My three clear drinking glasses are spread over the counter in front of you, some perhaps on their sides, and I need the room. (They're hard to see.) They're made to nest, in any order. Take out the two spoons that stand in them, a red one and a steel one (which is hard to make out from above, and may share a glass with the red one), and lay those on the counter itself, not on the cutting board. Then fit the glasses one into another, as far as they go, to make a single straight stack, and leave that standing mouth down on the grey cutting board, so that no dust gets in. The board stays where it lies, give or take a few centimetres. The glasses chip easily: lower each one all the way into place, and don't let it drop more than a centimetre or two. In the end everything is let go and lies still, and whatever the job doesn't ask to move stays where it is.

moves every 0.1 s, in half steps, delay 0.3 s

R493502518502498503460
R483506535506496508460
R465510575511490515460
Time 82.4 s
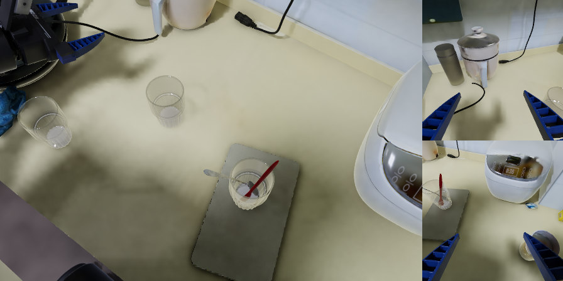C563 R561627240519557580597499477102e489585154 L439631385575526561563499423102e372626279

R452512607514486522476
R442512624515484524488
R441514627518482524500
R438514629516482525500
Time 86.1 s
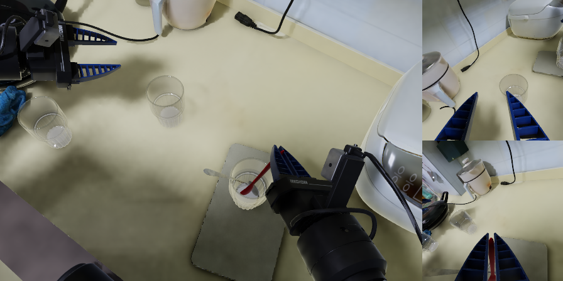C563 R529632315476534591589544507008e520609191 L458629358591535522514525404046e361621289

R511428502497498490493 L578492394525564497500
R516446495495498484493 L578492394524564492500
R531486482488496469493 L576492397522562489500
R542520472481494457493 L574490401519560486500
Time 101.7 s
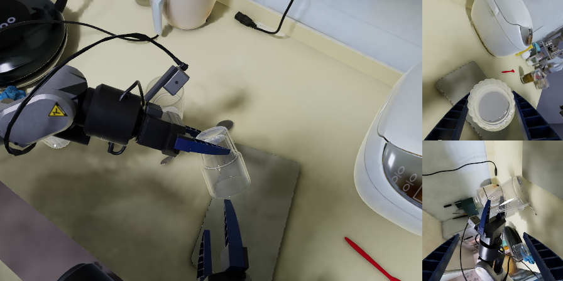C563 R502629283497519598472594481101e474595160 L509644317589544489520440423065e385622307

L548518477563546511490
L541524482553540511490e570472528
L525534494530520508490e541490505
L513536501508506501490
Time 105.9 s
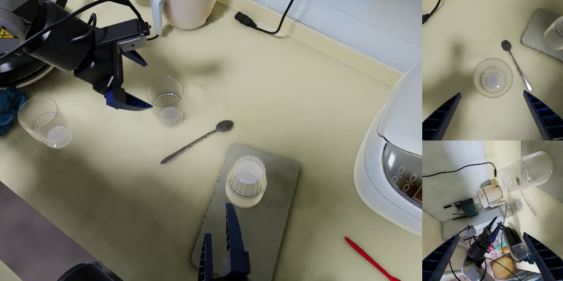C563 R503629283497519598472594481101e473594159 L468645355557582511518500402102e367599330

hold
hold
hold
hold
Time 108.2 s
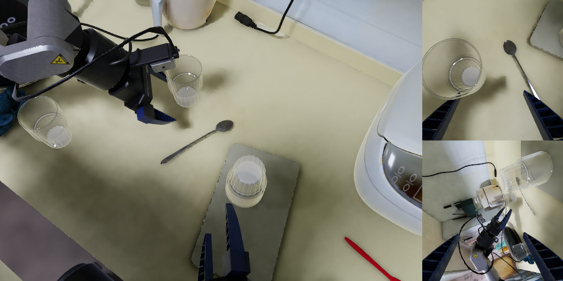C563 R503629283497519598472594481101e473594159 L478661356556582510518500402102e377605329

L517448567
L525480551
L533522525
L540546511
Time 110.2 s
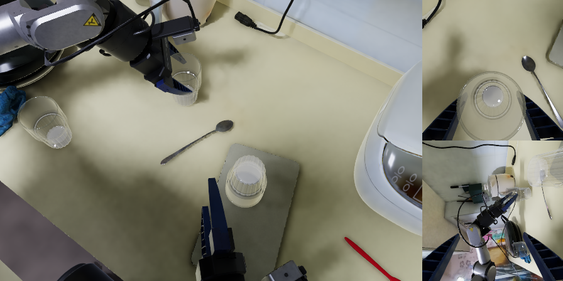C563 R498619294482501598497600498101e478605168 L488654369559580510521497402080e386603333

R497486517508496494500 L489434424454466447490
R499494506e517500500 L490432421451470446490
Re515496494 L491428423448476446490e456556391
L490430421444480447490e468550385
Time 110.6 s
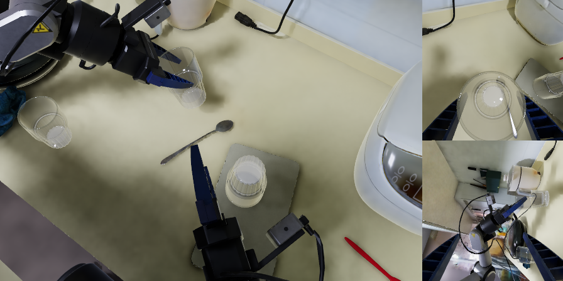C563 R496612301474489596510599514101e483613176 L487641357578562508535467412080e375608325

L490428428440484448490
L490430425440488448490
L490432428442494451490
L490436428441500454490
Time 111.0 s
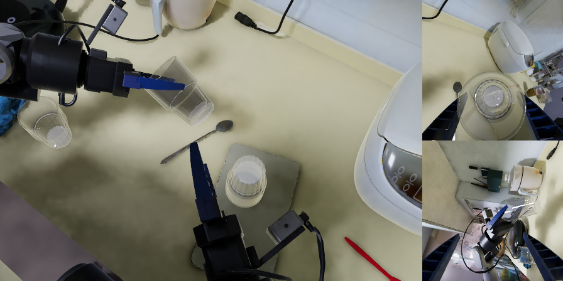C563 R496611301473489596510598514101e484613176 L486626340595530503526424440080e366618303

L494452450458502466490
L495468466475502479490
L497484485487502489490
L498492494
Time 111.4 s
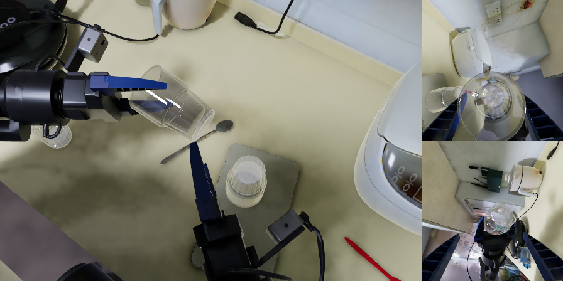C563 R496611301473489596510598514101e485613176 L484612324600495500495402480080e365623284

L500494500
L500494500
L500494500
L500494500
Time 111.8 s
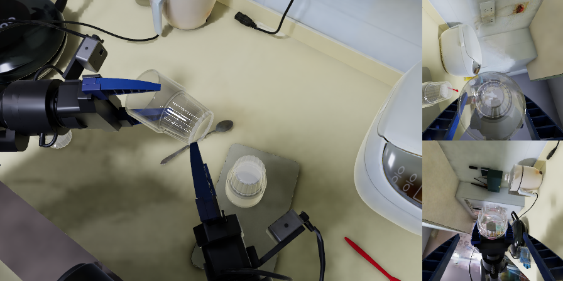C563 R496611301473489596510598514101e485613176 L484611323600490500490401486080e365623280

L500496500
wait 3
R495500514
R493498527
R485494548
R481492566
R480490561
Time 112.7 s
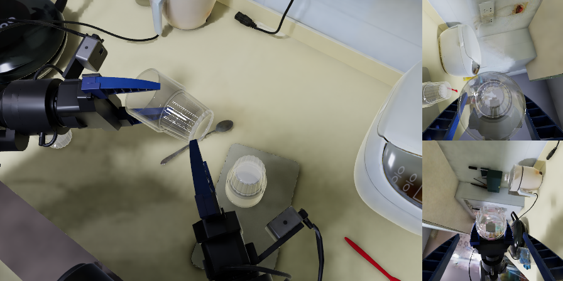C563 R495612304473489596510599514101e486614178 L484610323600490500490401486080e366623280

R482490550
R488494534
R491494521
R495498511500502500460e514500502
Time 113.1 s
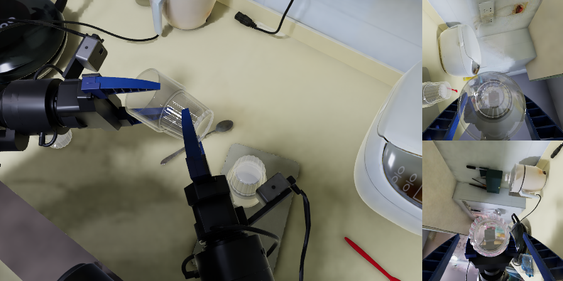C563 R492611316473490596510599514101e490617184 L484610323599490500490401486080e366623280

R498498504500502500460e510498497
R497498500500498500460
R500498500500498500460
R500502500500500500460
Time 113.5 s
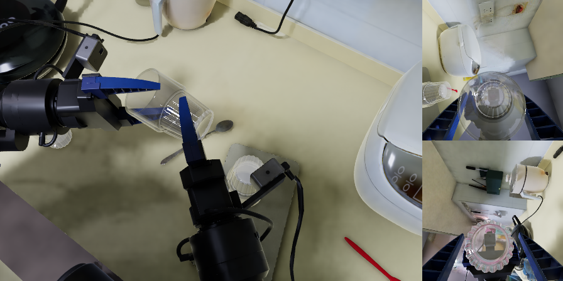C563 R491610318474489596510599514078e492618187 L484610323600490500490401486080e366623280

R500502500500500500460
R500502500500500500460
hold
hold
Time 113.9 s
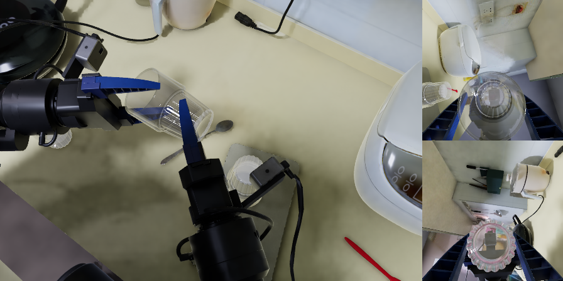C563 R491610319474489596510598514067e493618187 L484610323600490500490402486080e366623280

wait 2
L499498498500500500523
L499498498500500500523
R511500492 L484502499500500500519
R523494484 L467510502
R534500482494500478490 L435516505505498506500e453476480
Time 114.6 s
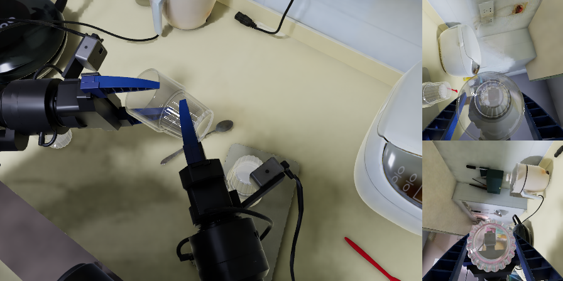C563 R491611319474490596510599513067e493618186 L484609322599489500489402486099e364623279

R538506485487498455490 L409522507509498509500e440466472
R541506492486492436490 L399534517526498523500
R535504497484488427490 L399548524541498537500
R533500498485482425490 L398552530555502544500
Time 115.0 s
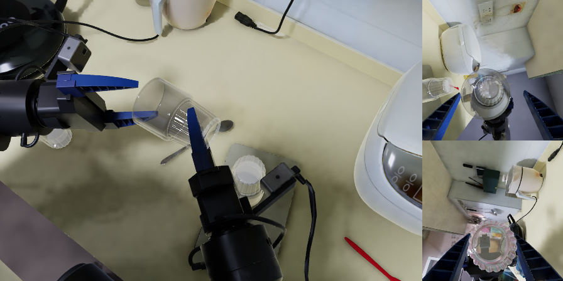C563 R497613315472499596525596508065e502614184 L472611322600491499491402483103e357619277

R529498499484476427490 L399556531559506551500
R533500501485470429490 L399556534560512552500
R533500501487466431490 L398556533560518552500
R537502503488462432490 L398554533558524552500
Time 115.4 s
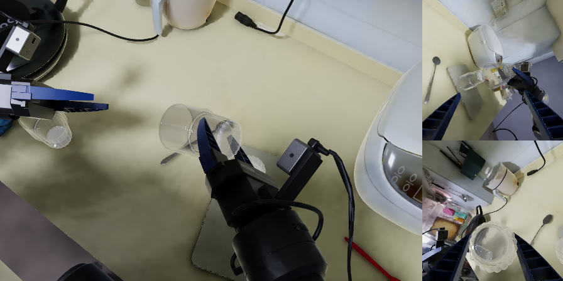C563 R503616314468526591565576502065e521604184 L454619327599516499514413453103e345609276

R534502502487458435490 L398552533552528551500
R537504503485454439490 L397554535549534551500
R537502503485450442490 L397554535548538552500
R531506505489458454490 L399550534542540551500
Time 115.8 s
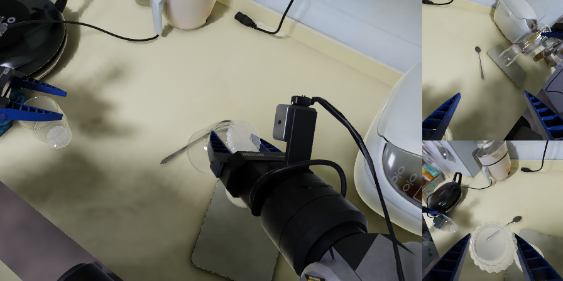C563 R511620312465557575593530520065e540589196 L431631333583555499529455415103e334595282

R523510508492466466490 L402548532537542547500
R511516505495482484490 L429536525525530534500
R500512507 L453524517514518522500
R498508504 L474512509507510512500
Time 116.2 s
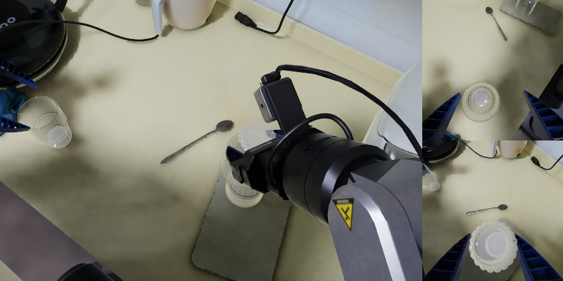C563 R517623312467574558589503546065e547581207 L413641339562579499512490401103e330587288

L488506504e495482506
R498496504 L494504502e497486502
R498496504 L494502502
R498496504 L494502502
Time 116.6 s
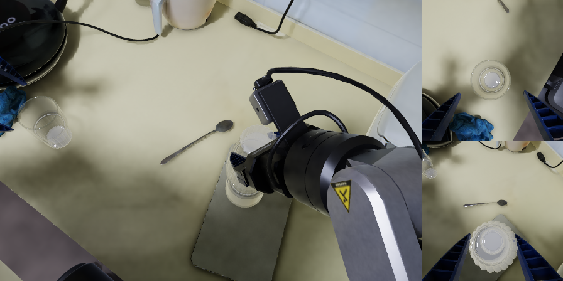C563 R518626312468577555586500550065e548581210 L405645342551586500500500400103e329582291

R500496503 L494502502
L497502502
hold
hold
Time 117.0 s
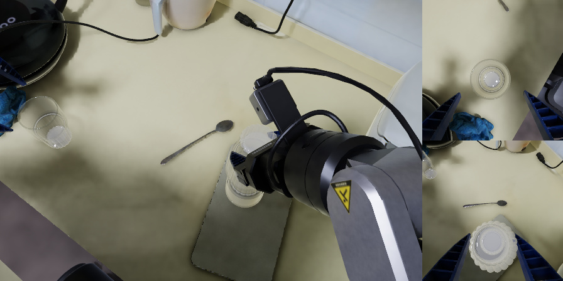C563 R518626312468577555587500550065e548581210 L405645341550586500500500400103e328581292

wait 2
R498500501507488492490 L506512501
R497502500513478488490 L514526502
R498524497508488494490 L527546500
R499544496 L537560500
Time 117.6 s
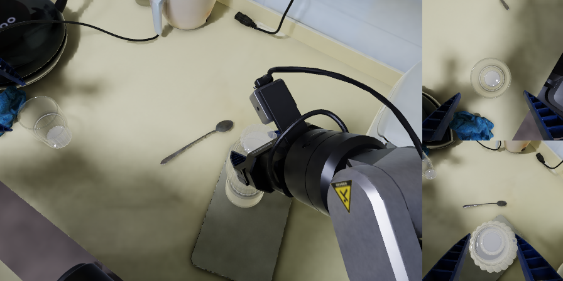C563 R518625313467576556584496554065e548581209 L405646342550587500500500400103e329582293

R499552496 L536556499
R499552496 L530546498
R499544496 L522532499
R499536496 L514520499
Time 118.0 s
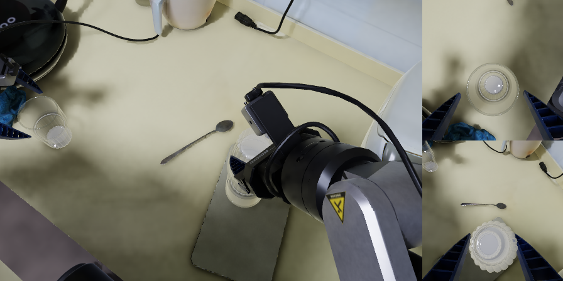C563 R517631313466574558581492558065e546584208 L411656343549587500500500400103e331586296

R500526497 L507510500
R500520497 L503502498
R499512498
R499506498
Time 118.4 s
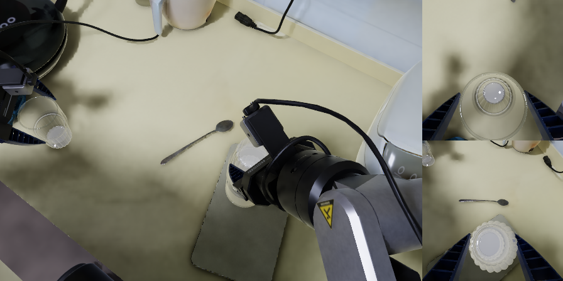C563 R517638313466575558581492558065e545587207 L414661343549587500500500400103e333589298

R500504497
R500504497
R500504497
hold
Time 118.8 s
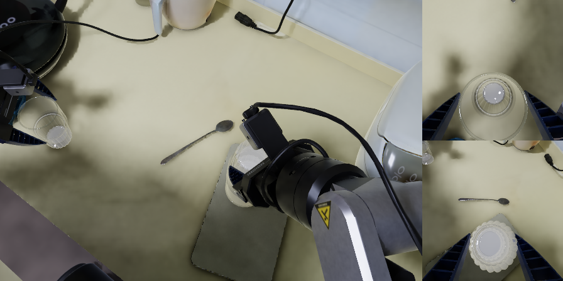C563 R517639312466575557581492558065e545588207 L414661343550587500500500400103e333589298

hold
R500502500499500498531 L502500499500500500460
R500500500499500498531 L502500499500500500460
R502488493500500500525 L500484500500500500460
R507482485500500500506 L500466500500500500460
R518462470 L519440499496492491460
R524444458498502501500 L535422494491484484460
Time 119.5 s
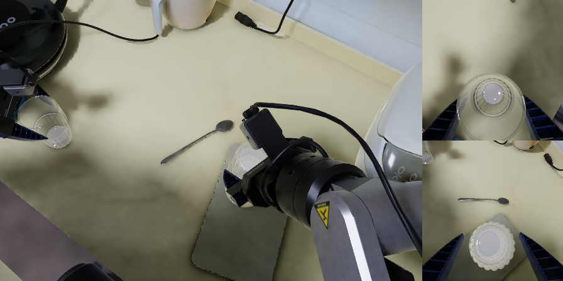C563 R517639313467575558581492558092e545587207 L414661342550587500500500400079e333589297

R517440463503512510507 L565422485479474471490
R505448469507522520507 L591426476468464459490
R486464478511534536500 L602426473460464455490
R472474486515542548500 L604426474457466455490
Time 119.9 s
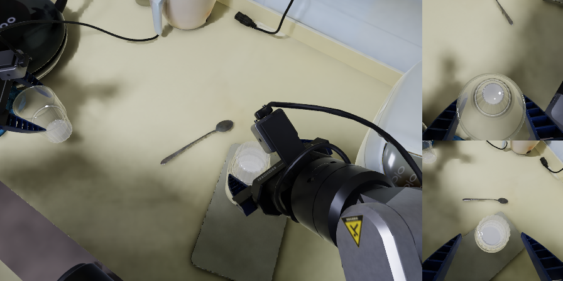C563 R520629307465573559583494556096e546582200 L419649341557582499510492401079e332588297

R463480487517540557500 L604428474455470456490
R460478489516538560500 L604426469453474455490
R461480491514534564500 L604426469448478456490
R459478491517530567500e405572455 L604426466447484454490
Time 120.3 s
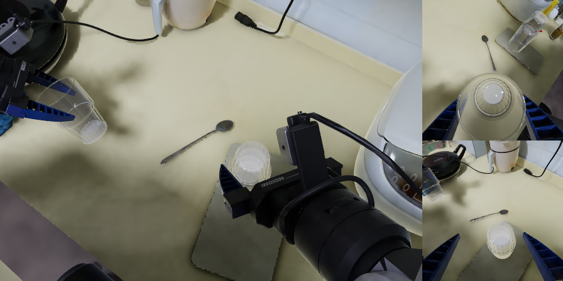C563 R516620304464555575593515534101e539583186 L440634335581559496528457414079e336597293

R464478494517526567500e396574467 L602426467445488456490e566568489
R464476494518522569500 L602426470444490457490
R464476494519516570500 L598428471445496458490
R463480493519512573500 L592432470447500462490
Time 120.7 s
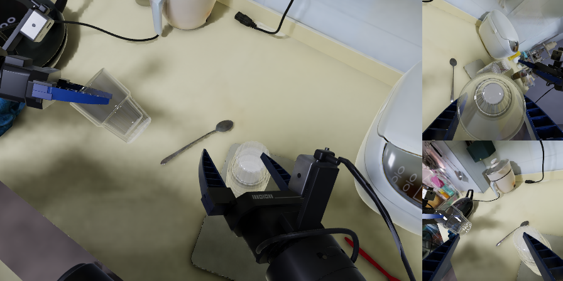C563 R507614303464523590579559517101e519597175 L464617328597524493517416448079e348610291

R465482496518506569500 L565452480463502473490
R465482496517502564500 L541466485477504482490
R476488498511500546500 L519484496489502491490
R483494497507498530500 L508492497
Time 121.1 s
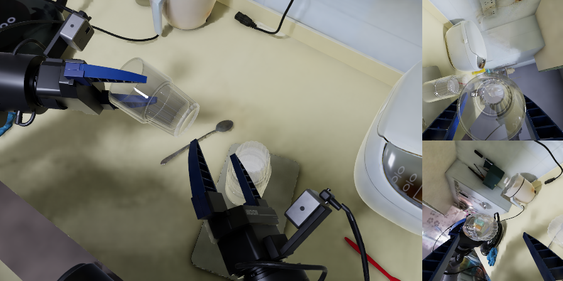C563 R501608302467495594547586521101e501608174 L480606323600498492496402479079e360620289

R490496500504498512500
R493502500
R496502501
hold
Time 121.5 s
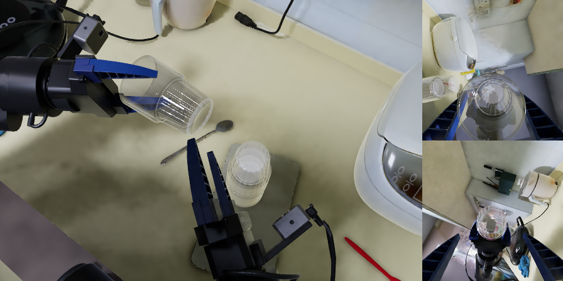C563 R497605301472478593521594528101e489613177 L484603322599492491491401486079e365622288

hold
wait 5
R497496512
R492494526
R485486548
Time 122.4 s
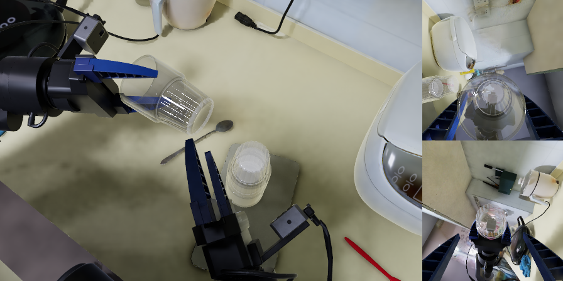C563 R496606302471478593520594528101e489613178 L484603322599491491490401486079e365622289

R480480564499500498500
R479478560
R481482546500498497500
R488488531
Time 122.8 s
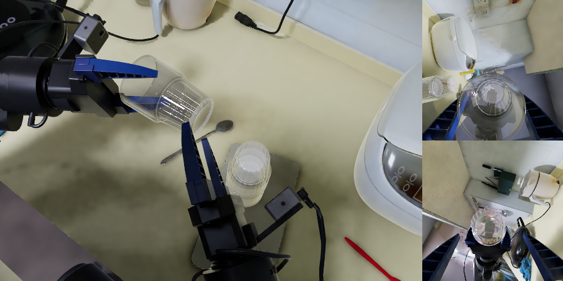C563 R494605311472480594520594526101e492615182 L484603322599491491490401486079e365622289

R491492519
R496496508500500497460
R500498503500500497460
R500498500499500498460
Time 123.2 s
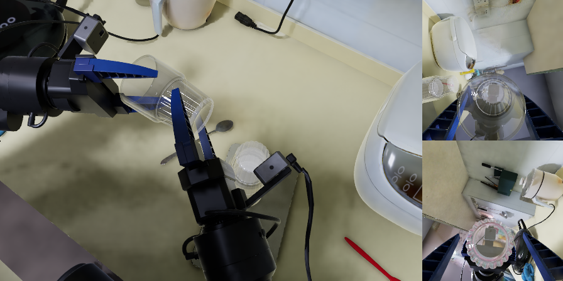C563 R491602318471480594521594527101e497617187 L484603322599491491490401486079e365622289

R500500500500500500460
R500502500500500500460
R502502499500500500460
R502500499500500500460
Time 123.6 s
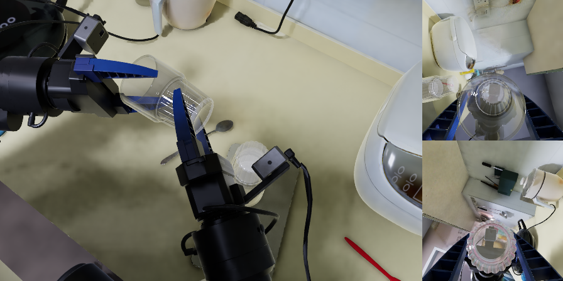C563 R491602318471480594522594527067e498618187 L484603322599491491490401486079e365622289

hold
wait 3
L500500500500500500524
L498500501500500500524
R511500492 L484502502500500500519
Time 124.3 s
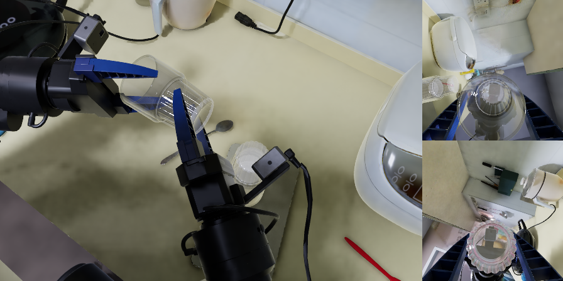C563 R491602318471480594522594527067e498618187 L484603322599491491490401486079e365622288

R523496484 L468506504
R534500485492500476490 L434510508
R538502487485498456490 L407514511
R539496492484494437490 L389516517
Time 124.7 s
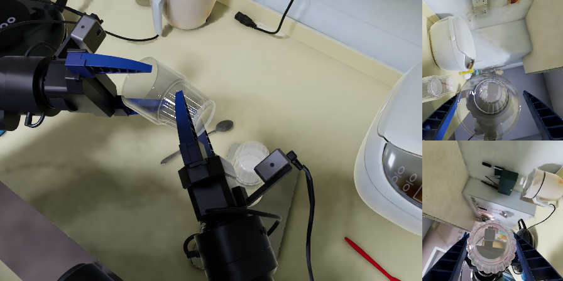C563 R492602317471480593521594527067e500616186 L482602322599490491489402486101e363622287

R532494496481488427490 L380518515
R529490499483480426490 L405518515
R529492499483474426490 L432514512
R533494498484470427490 L468508506
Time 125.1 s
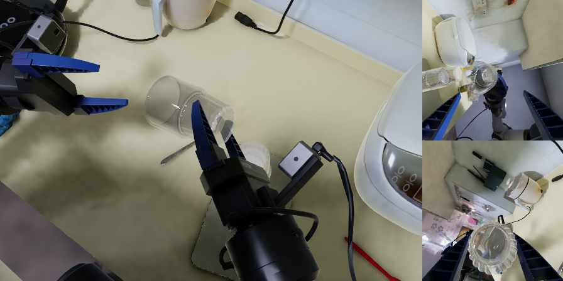C563 R501604315464507593557581516066e521602184 L460603324599490490488402486102e354617279

R534490500488466429490 L489508505
R538490502489464434490 L497504502
R537490503487460438490 L498504501
R536490506488454442490 L498504501
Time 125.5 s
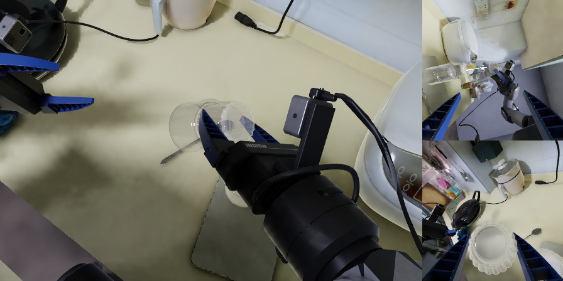C563 R506605313457537582584550522066e541583190 L452605325599491491489402486102e350614275

R536486506489450444490 L498504501
R530492508490456455490 L498504501
R521498509494462468490
R510510510498480484490
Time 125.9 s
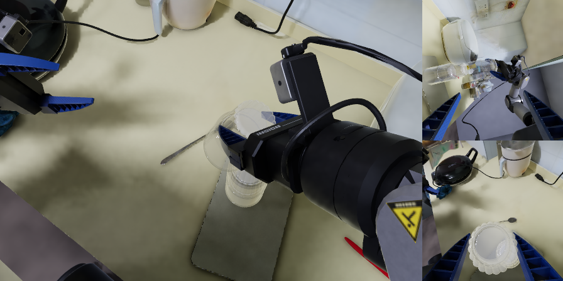C563 R514607311457569558585510552066e550571206 L452605325599491491490402486102e350614275

R503514510
R498510504e502490496
Re502486496
R502496503
